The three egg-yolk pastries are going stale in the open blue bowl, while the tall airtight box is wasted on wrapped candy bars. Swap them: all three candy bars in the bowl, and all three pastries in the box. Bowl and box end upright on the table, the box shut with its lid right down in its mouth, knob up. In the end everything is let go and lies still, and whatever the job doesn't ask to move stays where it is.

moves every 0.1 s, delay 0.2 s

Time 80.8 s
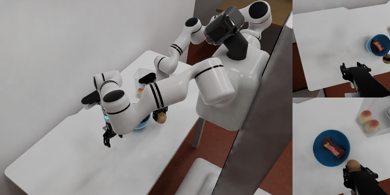C544 R519734458500600499576501565051e553629494 L466718405500600500568500573062e482617357

R490450539502506502500
R489458547501507503500
R489463551501507503500e518481531
R490472558501508502500
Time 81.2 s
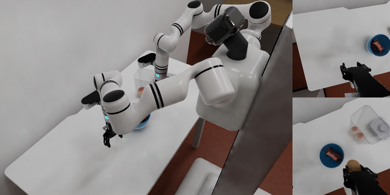C544 R515714471496600500580503559051e555617505 L466718405500600500568500573062e482617357

R491479559501508501500
R490488562501508501500
R489495561501508502500
R492503552500507501500
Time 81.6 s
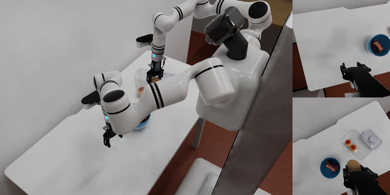C544 R510704494494600502585504552051e561612514 L466718405500600500568500573062e482617357

R494506542500505501500
R496507526
R498506516
R499504506
